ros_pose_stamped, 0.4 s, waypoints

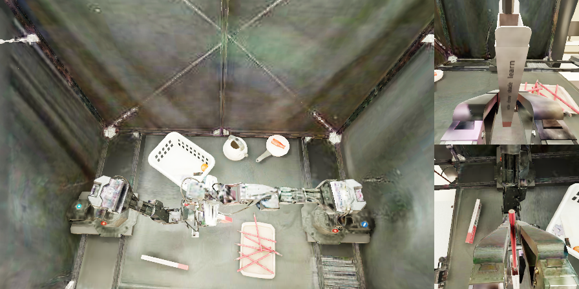R -30 102 373, -3 77 -64, 100 2 -2, 4. L -22 4 141, 4 -100 -5, -100 -4 0, 16. Camera -224 2 1234, 44 1 -90, 3 -100 0
right_pose: {position: {x: -0.0297, y: 0.1018, z: 0.3731}, orientation: {x: -0.636, y: -0.644, z: -0.291, w: 0.309}}
right_gripper: {position: 0.0043}
left_pose: {position: {x: -0.0223, y: 0.0039, z: 0.1412}, orientation: {x: 0.523, y: -0.502, z: 0.498, w: 0.476}}
left_gripper: {position: 0.0157}

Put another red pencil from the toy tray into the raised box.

right_pose: {position: {x: -0.0268, y: 0.0661, z: 0.3057}, orientation: {x: -0.638, y: -0.643, z: -0.291, w: 0.308}}
right_gripper: {position: 0.0000}
left_pose: {position: {x: -0.0223, y: 0.0040, z: 0.1410}, orientation: {x: 0.523, y: -0.502, z: 0.498, w: 0.476}}
left_gripper: {position: 0.0002}
